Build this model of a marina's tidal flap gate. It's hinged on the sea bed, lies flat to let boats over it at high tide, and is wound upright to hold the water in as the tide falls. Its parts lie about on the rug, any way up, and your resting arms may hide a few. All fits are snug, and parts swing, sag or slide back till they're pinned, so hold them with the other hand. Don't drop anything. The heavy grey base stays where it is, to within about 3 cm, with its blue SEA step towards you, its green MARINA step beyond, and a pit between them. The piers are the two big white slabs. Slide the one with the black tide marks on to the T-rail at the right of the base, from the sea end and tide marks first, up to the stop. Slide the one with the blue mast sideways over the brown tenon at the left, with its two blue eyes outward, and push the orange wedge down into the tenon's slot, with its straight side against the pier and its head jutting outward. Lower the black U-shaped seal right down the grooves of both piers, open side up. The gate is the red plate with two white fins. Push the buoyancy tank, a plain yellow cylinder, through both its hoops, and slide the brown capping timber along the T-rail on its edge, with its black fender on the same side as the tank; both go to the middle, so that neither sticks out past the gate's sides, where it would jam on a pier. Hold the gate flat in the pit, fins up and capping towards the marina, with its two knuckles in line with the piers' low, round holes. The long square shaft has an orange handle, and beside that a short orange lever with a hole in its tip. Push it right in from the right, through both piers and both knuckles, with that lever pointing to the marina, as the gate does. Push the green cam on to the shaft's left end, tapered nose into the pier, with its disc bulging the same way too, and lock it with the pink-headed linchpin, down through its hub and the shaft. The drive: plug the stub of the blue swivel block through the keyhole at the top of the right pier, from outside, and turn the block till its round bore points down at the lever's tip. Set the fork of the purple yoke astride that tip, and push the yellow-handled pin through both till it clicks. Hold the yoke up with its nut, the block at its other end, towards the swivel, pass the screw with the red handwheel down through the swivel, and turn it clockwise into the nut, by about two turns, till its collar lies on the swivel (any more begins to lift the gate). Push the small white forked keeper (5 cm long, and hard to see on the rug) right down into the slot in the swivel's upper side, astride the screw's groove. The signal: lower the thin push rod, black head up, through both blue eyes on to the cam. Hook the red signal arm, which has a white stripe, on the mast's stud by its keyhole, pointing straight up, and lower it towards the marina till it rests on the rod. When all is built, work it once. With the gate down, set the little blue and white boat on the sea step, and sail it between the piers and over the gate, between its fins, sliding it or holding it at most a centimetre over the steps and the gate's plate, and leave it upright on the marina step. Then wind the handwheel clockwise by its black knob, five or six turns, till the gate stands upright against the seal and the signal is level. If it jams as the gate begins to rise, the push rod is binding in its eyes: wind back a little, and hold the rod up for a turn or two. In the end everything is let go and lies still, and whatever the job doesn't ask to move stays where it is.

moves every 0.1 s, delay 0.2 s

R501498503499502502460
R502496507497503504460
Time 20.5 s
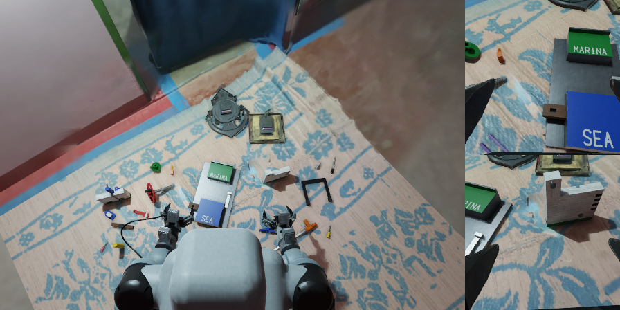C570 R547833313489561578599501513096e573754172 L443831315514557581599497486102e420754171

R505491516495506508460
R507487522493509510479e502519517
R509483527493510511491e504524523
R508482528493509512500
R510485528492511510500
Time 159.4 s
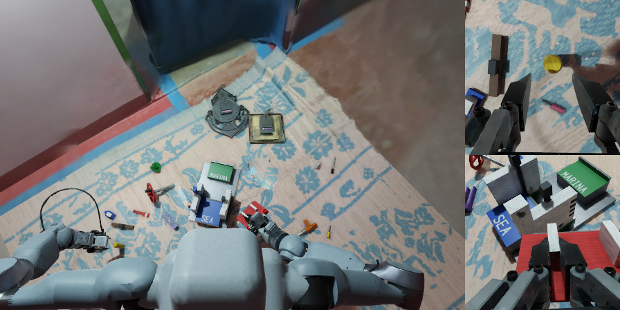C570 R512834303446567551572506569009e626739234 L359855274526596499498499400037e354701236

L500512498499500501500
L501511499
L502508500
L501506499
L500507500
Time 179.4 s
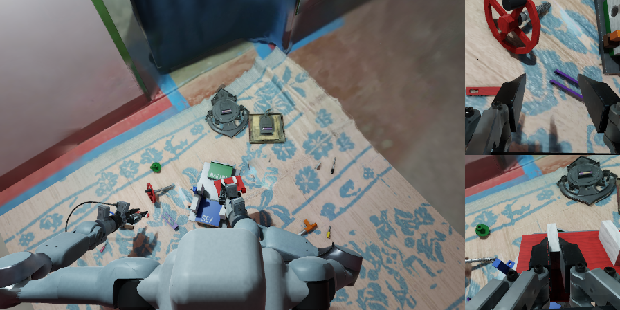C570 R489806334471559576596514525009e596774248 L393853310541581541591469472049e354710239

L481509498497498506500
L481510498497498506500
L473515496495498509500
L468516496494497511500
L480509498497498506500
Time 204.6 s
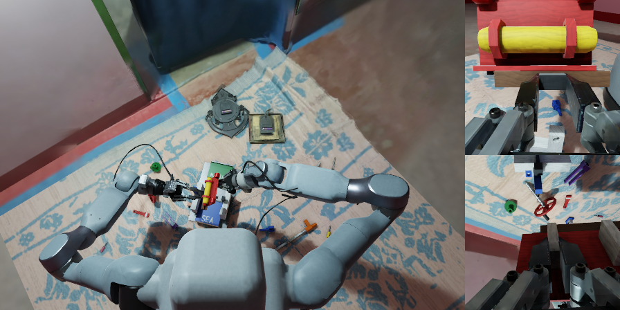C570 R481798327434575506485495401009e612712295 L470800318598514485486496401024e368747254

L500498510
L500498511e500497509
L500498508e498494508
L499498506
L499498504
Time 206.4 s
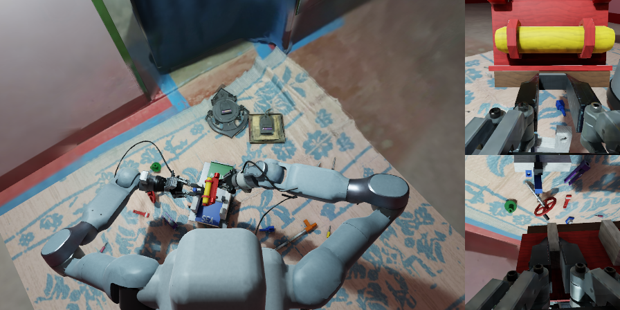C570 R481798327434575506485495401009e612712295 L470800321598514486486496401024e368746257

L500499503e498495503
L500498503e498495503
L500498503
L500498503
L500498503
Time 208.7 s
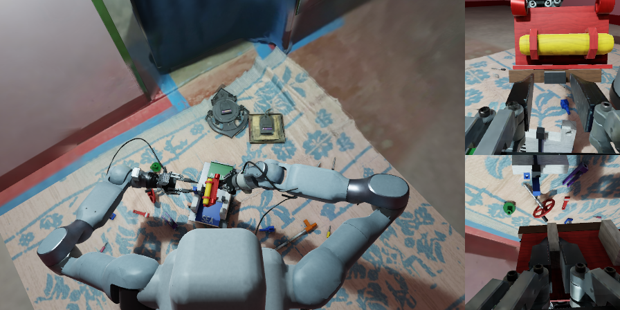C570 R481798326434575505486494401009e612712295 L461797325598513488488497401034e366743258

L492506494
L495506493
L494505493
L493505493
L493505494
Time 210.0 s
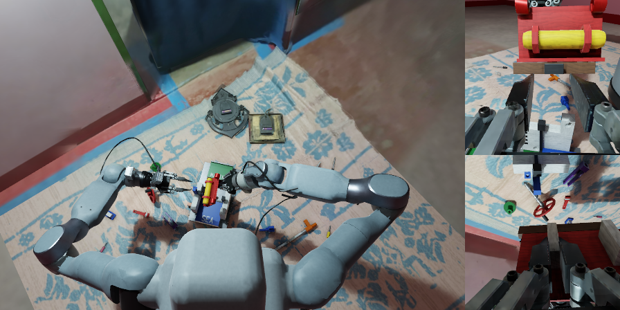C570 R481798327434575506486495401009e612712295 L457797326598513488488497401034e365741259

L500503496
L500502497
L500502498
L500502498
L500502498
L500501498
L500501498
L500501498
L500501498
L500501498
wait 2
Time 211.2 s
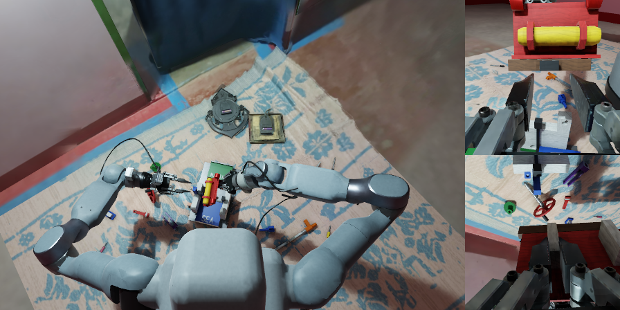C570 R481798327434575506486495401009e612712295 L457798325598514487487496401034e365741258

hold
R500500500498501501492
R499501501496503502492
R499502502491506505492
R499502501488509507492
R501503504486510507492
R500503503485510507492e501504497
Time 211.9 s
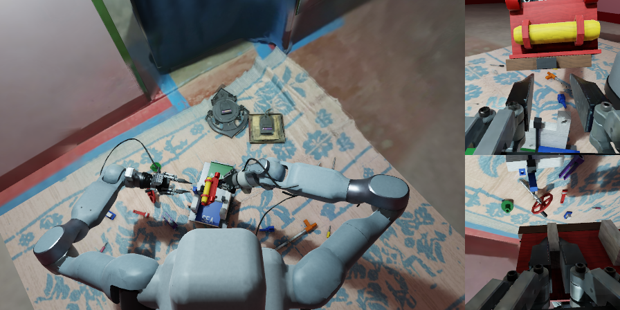C570 R481798327429570502477479405009e613714293 L457798324598514487487496401034e365740259

R500503504485511507492e501505497
R501505503485511507492 Le498494504
R500505502485511507492 Le498493504
R499503503485510507492
R499502503485510508492 L501499502
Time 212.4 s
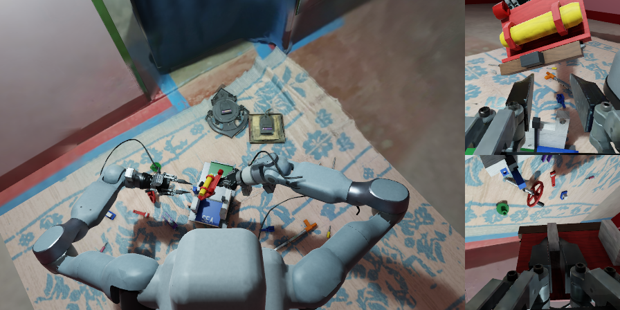C570 R480798329420560499464451421009e614718291 L457798324598514486487496401034e365740259

R500503504485511508492 L501499502
R500504503485511508492 L501498502
R499503502485510508492 L500498502
R499502502485510507492
R500502503485511507492
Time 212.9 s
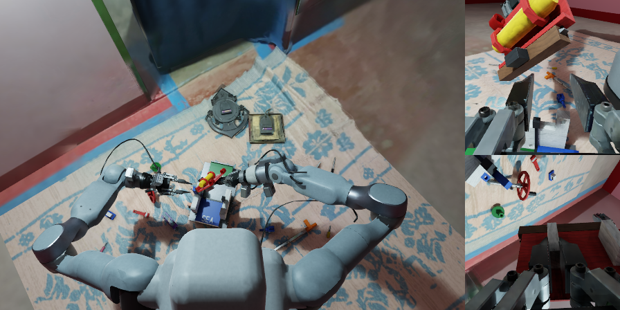C570 R479799331412548500460427445009e615723288 L457798324598514486487496401034e365739260

R500503503486511508492
R500504502486510508492
R499505502486511509492
R499505504487512510492 Le499495503
R500508503488512510492 Le498495503
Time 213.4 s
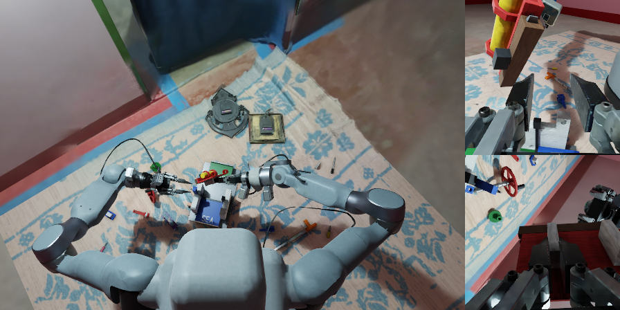C570 R479799334407535508464410474009e616729284 L457797324598514486487496401034e365739260

R500508504490513510492
R500509504490513511492e499521485
R500509502490513511492e498522485
R500509504490513511492
R498507503490513512492
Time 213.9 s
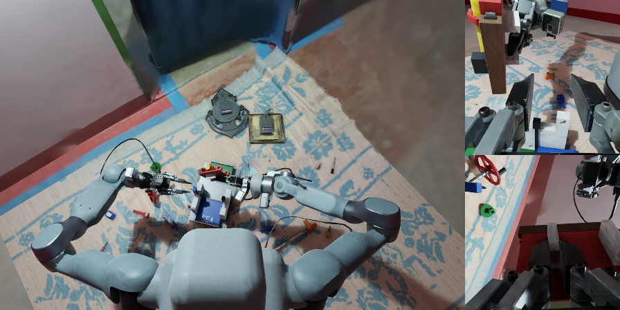C570 R479803337406521527478402499009e615738279 L457798324598514486487496401034e364738260

R498508503490513511492
R498509502490513511492
R498508503490513512492 L502502502502501502500
R498508503490513512492 L504504505504502504500
R499509503490513511492 L509506510508504507500
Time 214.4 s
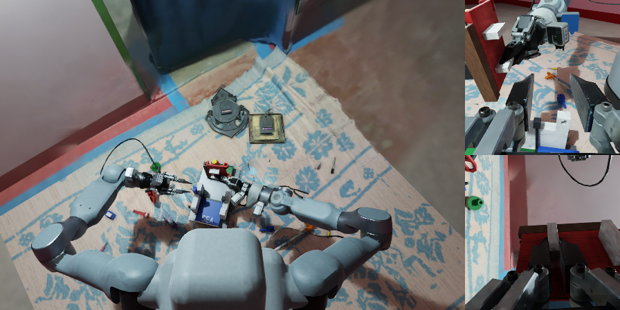C570 R479806341411509545499402518009e613746274 L457798325598516486487497401034e365738261

R499508503490513511492 L513507513511506510500
R499507503491513511492 L515506515512508511500
R498507503491513511492 L515506516513508511500
R498508503490513512492 L516505515512509511500
R498508503490513512492 L516504513511511511500e509495524
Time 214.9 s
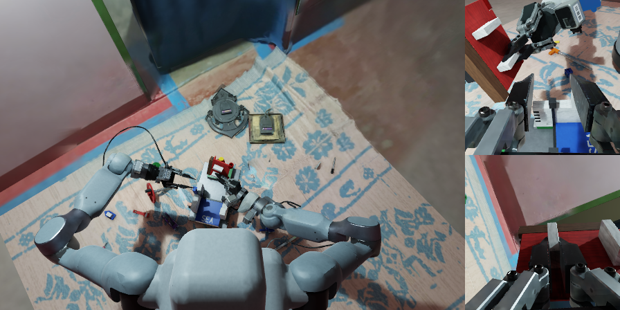C570 R480811344424503565523408532009e608757268 L461804332591537482476512404034e367737268

R499508504491513511492 L518503512511512510500e511495527
R499507504491513511492e483523481 L517503511511513511500
R499507504491513512492e482523480 L517503511511513511500
R500508504491513513492 L518501511511513510500
R500509504491512513492 L517502510510513510500
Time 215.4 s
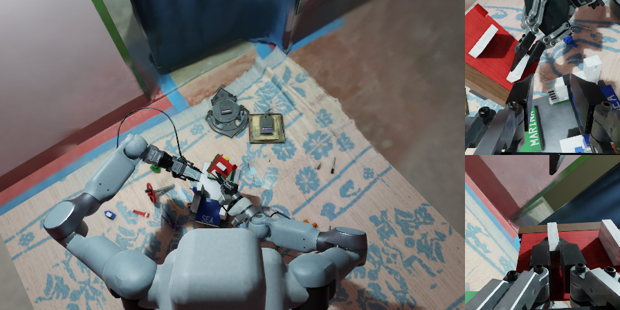C570 R480815347442502582550422537009e599768261 L468807339576560474453523415034e373736281

R500510504491512513492 L517503510510513511500e517489529
R500510503491512513492 L517503511511513511500e517485530
R500510503492512514492 L516503511511513511500
R501510504492512514492 L516504511510513511500
R501511504491513513492 L516504510510513511500
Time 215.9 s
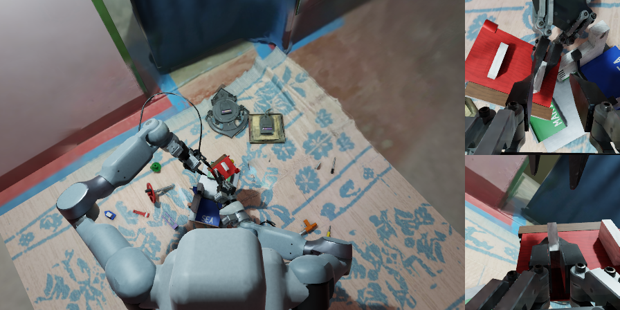C570 R481820350461506592574442535009e589777254 L476809346555578472430525433034e382732295

R501510504492513513492 L516504511510512511500e523482527
R499510504492512514492 L515504511510512511500e523478527
R501511504491512513492 L514504512511513512500
R502510504492512513492e474511485 L514504512511513511500
R500509504492512514492e472510486 L515504511510513511500
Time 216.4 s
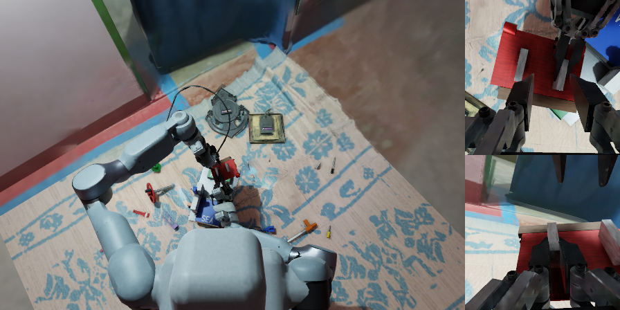C570 R483826353481515597591466523009e576784248 L484811352531592478412519456034e394725308

R501512504491513514492 L514504512510512511500e531478522
R501510504492512513492 L515505511510513511500e532475521
R501508503493511511492 L510506512510512511500
R501505502496507507492 L508504506506507506500
R499502501498504504492e496500507 L505506502503506503500
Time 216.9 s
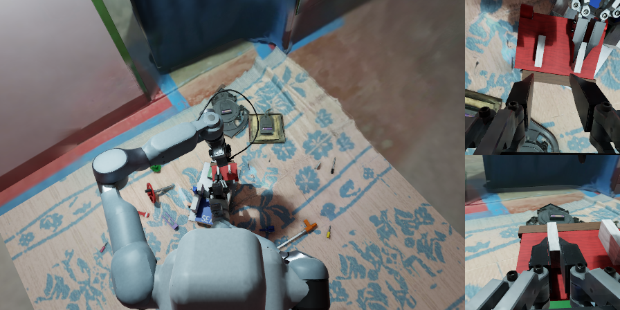C570 R484831356498528596600491504009e565788243 L492814358508599492402506481034e409717318

R500502500499502503492e500499510 L504508502503507502500e512487506
R496499500500501502492 L507508499502507501500e513485507
R497501499499501502492 L503505501502506503500
R496501499 L502504501501504502500
R498499499e502499508 L503505499501504500500
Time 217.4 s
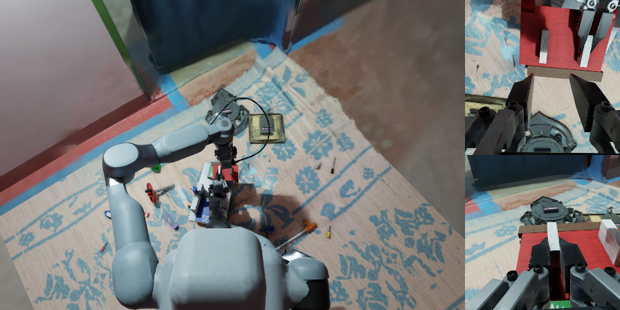C570 R484833356501530595600495500009e563788245 L494817359504600495400504492034e415714321

R498499499e503498510 L502506499501504500500
R497497500 L503507496500504500500e505497502
R496498499 L504505497499503500500e505496502
R497499498
R497499498
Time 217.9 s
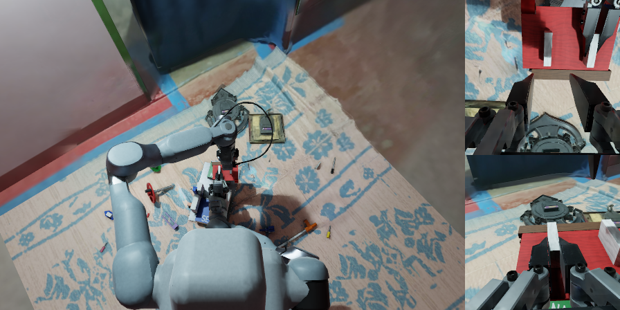C570 R485833357501530595600495500009e563788247 L496819358504600495400504498034e417714322

R497499498
R498499499
Re501499505
hold
hold
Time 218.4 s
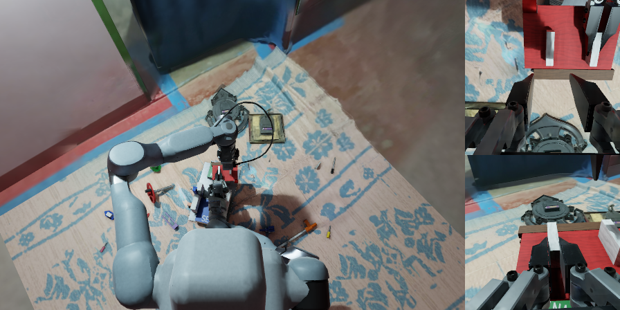C570 R484833356501531595600496500009e563788247 L496819359504600495400504498034e417713322

hold
hold
L500507499500500500487
L500514498500501499487
L500519496500501499491
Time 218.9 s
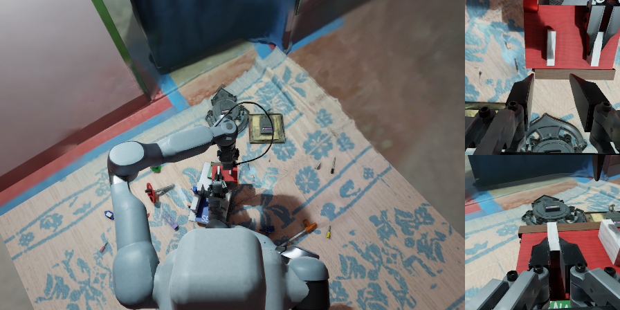C570 R484832356501530595600496500009e564788248 L496820359504600495400504498031e418714322

L500518496
L500516498
L501510499
L500508499
L501508500
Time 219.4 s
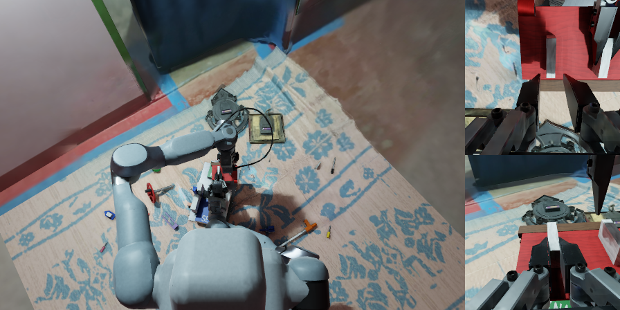C570 R484832356501530595600496500009e564788248 L496828357504600495400504499022e418718321

L501509499
L501508499
L501508500
L501508500e501510498
L500505500e500509498
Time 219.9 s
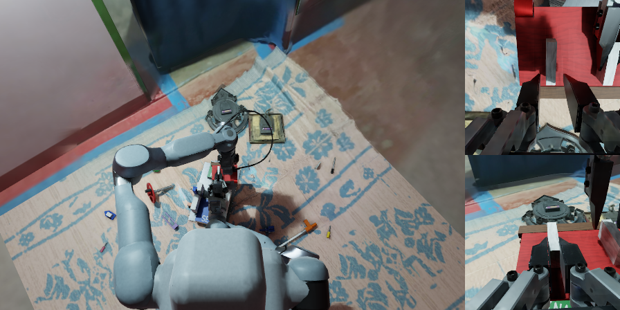C570 R484832356501530595600496500009e564788248 L496831357504600495400504499022e419720321

L501502499
hold
L500500500500500500478
L500500500500500500478
L500500500500500500488
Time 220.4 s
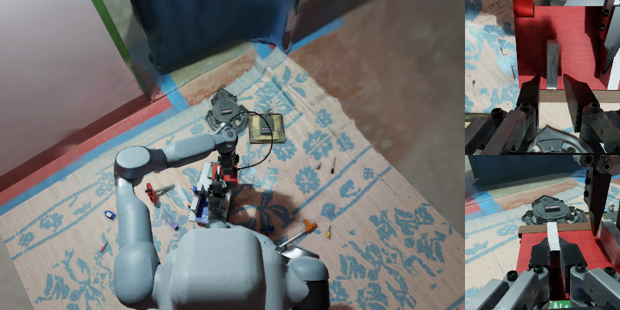C570 R484832356501530595600496500009e564788248 L496832357504600495400504499012e419722321

L500500500500500500492
L500500500500500500492
L500500500500500500492
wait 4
R500500500500501500514
R500500500500501500512
R499500500500500500509
hold
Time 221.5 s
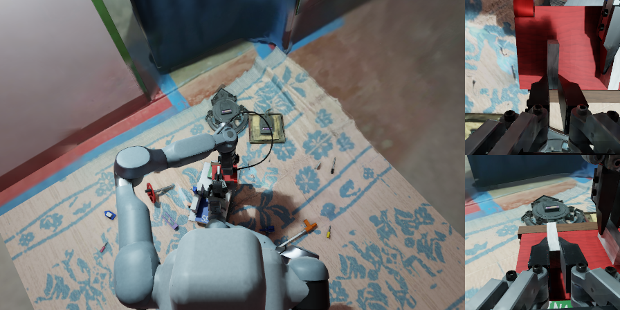C570 R484832356502530595600496500019e563788248 L496832357504600495400504499009e419722321

hold
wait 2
R500499495
R500498490
R499495478
R497492469
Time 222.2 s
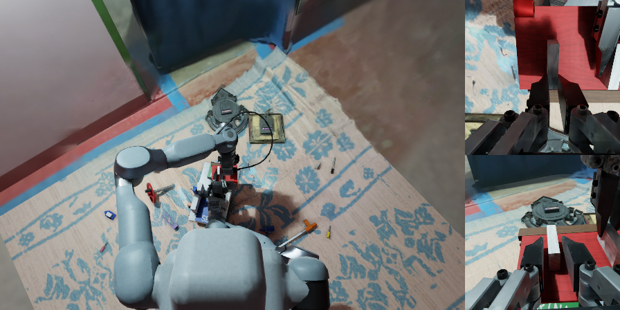C570 R484831355502530595600496499019e564788246 L496832357504600495400504499009e419722321

R498491465
R500490465499499501500
R513495472495496499523
R524498478492493498523
R533499489492493498515
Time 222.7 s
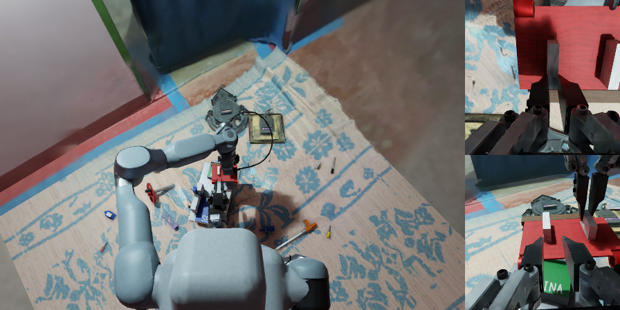C570 R488828339499534594600494504033e574785240 L496832357504600495400504499009e419722321

R533499496492493499500
R534500499492493498500e543477493
R522498500496495499500e526485493
R522499499495495500500
R528504497492493499500
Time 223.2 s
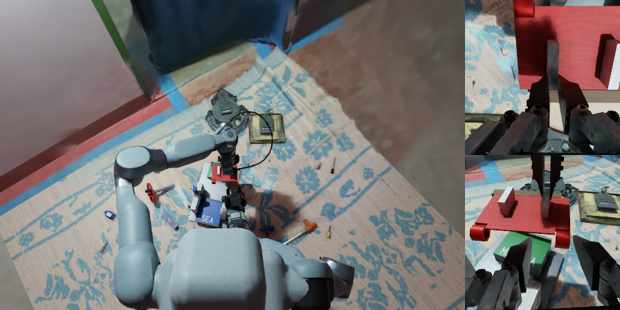C570 R503829337490545589598491515041e593776238 L496832357504600495400504499009e419722321

R538501501493493497500
R522498501496496498500 Le499505498
R523500499496494498500 L497502499500502500492e495506497
R527505495493491497500 L495505495500503499492
R538504499494492495500e531464499 L494506494500503499492
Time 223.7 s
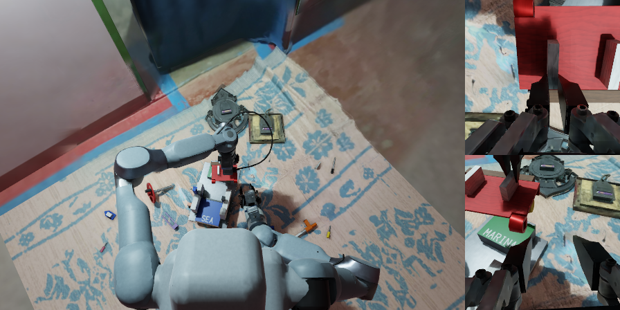C570 R514832335480556580595492529041e609763238 L496832358504600495400504500009e418723320

R530503496496489496500e528463498 L490510488500508497492
R532508491496486495500 L484515485501512496492
R525507493497490495500 L484514485500509498492
R525506493499489495500 L489514484500508498492
R525509488498485495500 L489515486501510497492
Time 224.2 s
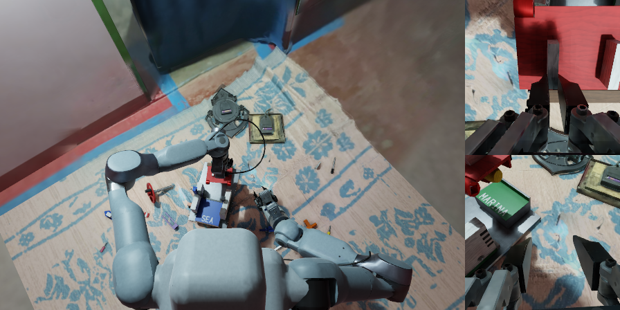C570 R532835332470565570586486550041e623743239 L488838354508600497401508514009e411724317

R527511491498490494500 L489513487500507499492e492496498
R523510492498490495500 L495512489499503500492e500495501
R525511487497485495500 L500512493
R526509492498490495500 L498510495
R526509492498490495500 L499508496
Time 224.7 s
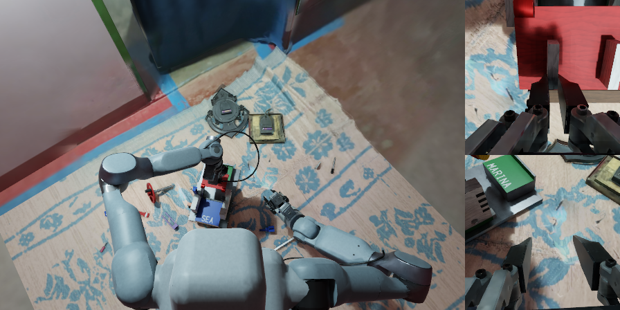C570 R543839327460570560571482568041e629732239 L485844350509600497403509523009e408724316

R525511487498485494500 L501506498
R527510492499490494500 L500505498e504492504
R524510491498490495500 L501502498e505489505
R526512487497485495500
R527510493498490495500
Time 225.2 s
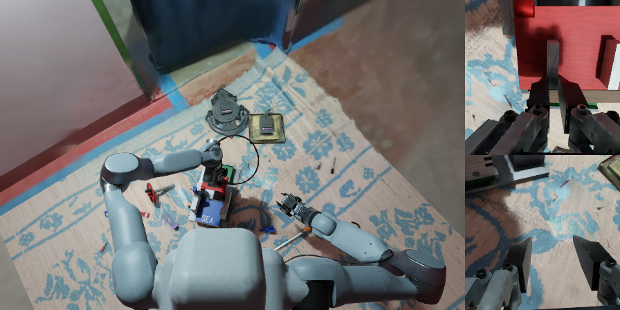C570 R555844322454575547550478584041e632722240 L485847349509600497403509523009e408724317

R527509493498491495500
R526511487497486494500
R526510492498490495500 Le504491504
R525510493498490495500 Le504489504
R527513487497485494500 L498500501
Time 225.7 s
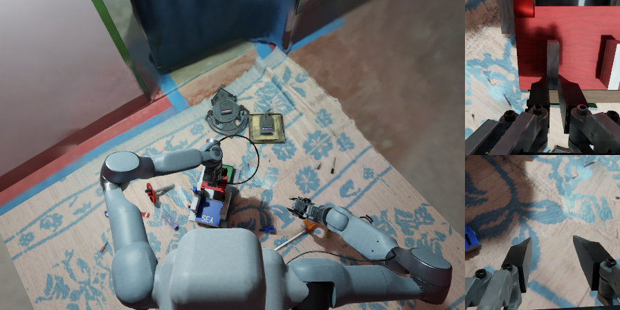C570 R567848318453580536532477592041e632719240 L485847348509599496403510522009e409722317

R522510492498491495500
R521512493497491494500
R523517486496485493500
R530519488495484492500 Le503492503
R530521487494484491500e496517503 Le504490503
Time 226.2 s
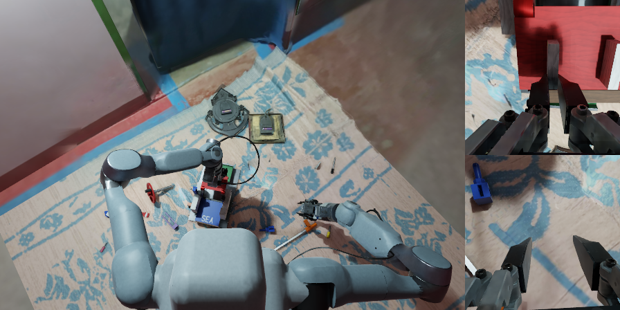C570 R578854312455587520506480598041e632720242 L485847349509600497403509523009e411720318

R528520489495484491500e495518503
R527519489496485492500
R527519489496485492500
R523517490496487493500
R516513491496491495500
